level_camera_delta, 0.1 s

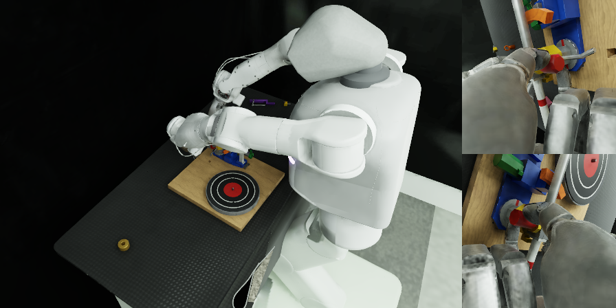R -17 984 1078, 37 73 -57, 60 -66 -45, 13, tips -39 -86 193, -37 -105 192, -21 -77 97, -3 -80 91, 17 -87 79. L -61 985 1014, 78 62 11, -60 68 42, 16, tips -41 88 192, -40 111 192, -20 80 101, 0 82 92, 19 85 84. Camera 1086, 1 71 70, 100 -1 0

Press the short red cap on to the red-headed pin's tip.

R500500500500500500487t500500500i500500500 L504500506500500500484
